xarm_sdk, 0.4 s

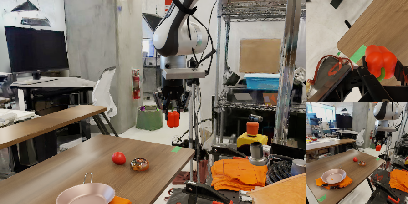R 533 -204 142, -1 1 -100, 73 69 0, 43. Camera 160 694 398, 44 -87 -20, -89 -45 0
arm.set_servo_cartesian([533.3, -203.6, 141.7, -179.7, -1.0, 133.3])
arm.set_gripper_position(410)

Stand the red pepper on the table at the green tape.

arm.set_servo_cartesian([551.3, -252.9, 94.2, -180.2, 0.9, 133.7])
arm.set_gripper_position(20)
